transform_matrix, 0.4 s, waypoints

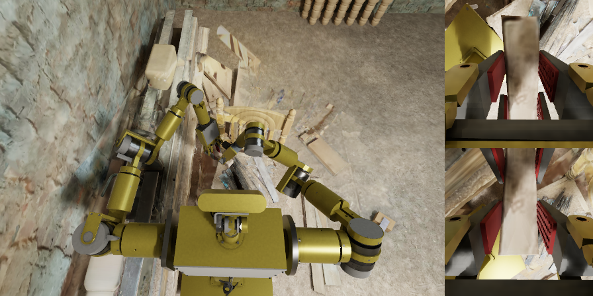R 413 26 417, 16 31 -94, 79 -60 -6, 34. L 444 67 403, -17 -20 -97, 78 -63 0, 33. Camera -151 12 1445, 52 2 -86, 3 -100 -1
right matrix: 0.584 0.795 0.164 0.413 0.733 -0.603 0.313 0.026 0.348 -0.062 -0.935 0.417; gripper: 0.034
left matrix: 0.606 0.778 -0.165 0.444 0.752 -0.628 -0.200 0.067 -0.260 -0.003 -0.966 0.403; gripper: 0.033

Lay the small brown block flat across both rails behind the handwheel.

right matrix: 0.584 0.795 0.164 0.413 0.733 -0.604 0.313 0.026 0.348 -0.063 -0.935 0.417; gripper: 0.050
left matrix: 0.604 0.779 -0.167 0.444 0.753 -0.627 -0.201 0.067 -0.261 -0.004 -0.965 0.403; gripper: 0.015
